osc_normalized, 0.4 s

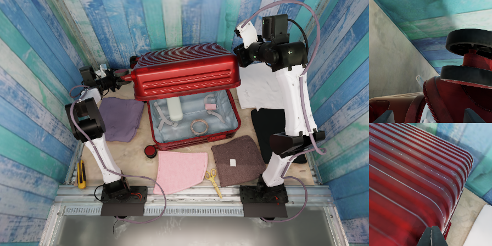R 434 -159 424, 71 42 -57, 59 -80 14, 0. L 560 347 169, 71 -65 -26, 10 -28 95, 46. Camera -170 18 947, 50 2 -87, 0 -100 -2

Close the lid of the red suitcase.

[-0.126, 0.033, -0.186, -0.124, 0.220, -0.080, 1.00, 0.079, -0.035, -0.044, -0.139, 0.060, -0.061, -0.04]
